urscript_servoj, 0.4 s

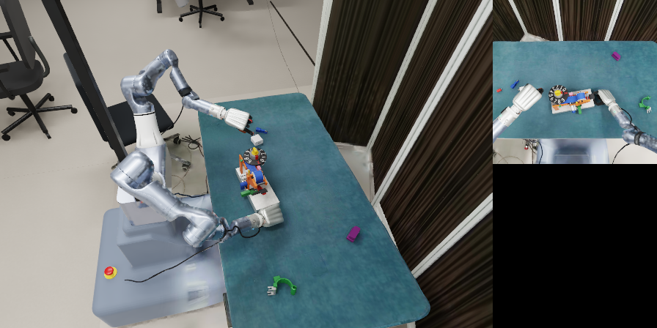R joints 41 -98 14 -64 -70 39 11, 434 -133 17, -16 83 -54, 98 19 -1, 0, tips -16 102 94, -37 108 127, -34 77 77, -48 82 64, -65 80 58. L joints -27 -69 -25 -109 88 46 62, 425 185 202, 48 1 -88, 56 -77 30, 36, tips -5 96 119, 12 123 147, 13 82 71, 32 78 72, 49 80 66. Camera 225 -829 1142, 12 65 -75, 98 -19 -1
servoj([0.7137, -1.7154, 0.2518, -1.1189, -1.2224, 0.6787, 0.1948]) # right
rq_move(255) # right
set_thumb([-0.016, 0.102, 0.094]) # right
set_index([-0.037, 0.108, 0.127]) # right
set_middle([-0.034, 0.077, 0.077]) # right
set_ring([-0.048, 0.082, 0.064]) # right
set_little([-0.065, 0.080, 0.058]) # right
servoj([-0.4743, -1.2009, -0.4288, -1.8943, 1.5371, 0.8073, 1.0756]) # left
rq_move(168) # left
set_thumb([-0.005, 0.096, 0.119]) # left
set_index([0.012, 0.123, 0.147]) # left
set_middle([0.013, 0.082, 0.071]) # left
set_ring([0.032, 0.078, 0.072]) # left
set_little([0.049, 0.080, 0.066]) # left

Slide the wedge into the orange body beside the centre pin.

servoj([0.7183, -1.7211, 0.2570, -1.1294, -1.2062, 0.6800, 0.1762]) # right
set_thumb([-0.016, 0.102, 0.095]) # right
set_index([-0.037, 0.107, 0.127]) # right
set_middle([-0.034, 0.078, 0.077]) # right
servoj([-0.3080, -1.2535, -0.4335, -1.8676, 1.4875, 0.9357, 0.9854]) # left
rq_move(152) # left
set_index([0.012, 0.122, 0.147]) # left
